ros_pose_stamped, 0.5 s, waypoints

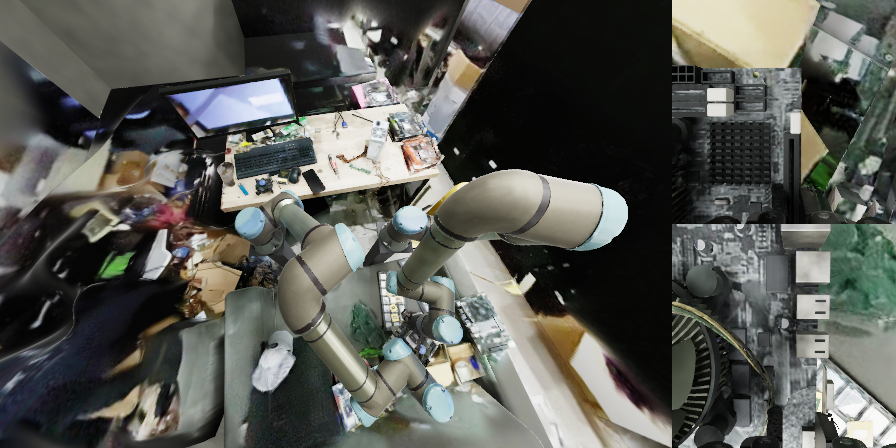R -383 -332 -59, -3 4 -100, 77 64 0, 20. L -535 -269 -56, -1 0 -100, -63 77 1, 10. Camera -294 -4 874, 39 -2 -92, -2 -100 1
right_pose: {position: {x: -0.3827, y: -0.3316, z: -0.0593}, orientation: {x: -0.427, y: -0.904, z: -0.010, w: 0.022}}
right_gripper: {position: 0.0204}
left_pose: {position: {x: -0.5354, y: -0.2686, z: -0.0563}, orientation: {x: 0.336, y: -0.942, z: -0.002, w: 0.003}}
left_gripper: {position: 0.0100}

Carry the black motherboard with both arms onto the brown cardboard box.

right_pose: {position: {x: -0.4088, y: -0.3591, z: -0.0799}, orientation: {x: -0.422, y: -0.906, z: -0.010, w: 0.023}}
right_gripper: {position: 0.0004}
left_pose: {position: {x: -0.5602, y: -0.2983, z: -0.0785}, orientation: {x: 0.341, y: -0.940, z: -0.001, w: -0.001}}
left_gripper: {position: 0.0000}
